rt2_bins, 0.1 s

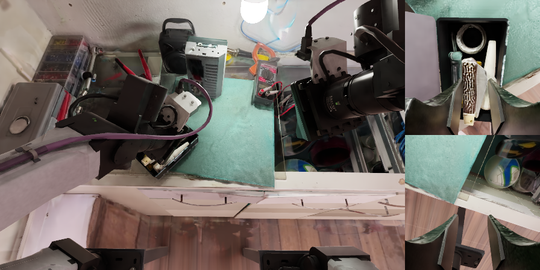R 259 -212 176, 39 13 -91, 33 -94 0, 40. L 271 88 62, 44 -29 -85, -66 -74 -9, 34. Camera 59 -13 567, 43 2 -90, 1 -100 -2

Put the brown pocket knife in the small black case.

0 128 128 128 128 128 128 139 128 128 128 128 128 128 191
